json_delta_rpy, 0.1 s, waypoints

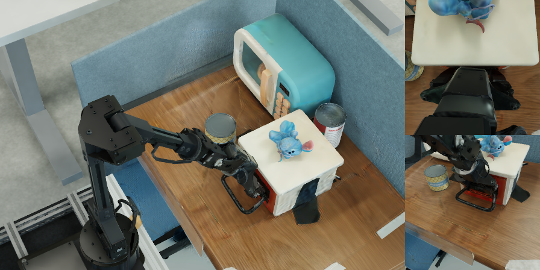R 292 5 60, 47 7 -88, 3 -100 -6, 50. Camera -142 -598 1175, 29 53 -80, 87 -48 0

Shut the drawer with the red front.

{"arm": {"position": {"x": 5.5, "y": 0.8, "z": 3.9}, "rotation": {"roll": 0.0, "pitch": -0.9, "yaw": 0.1}, "grip": 1.00}}
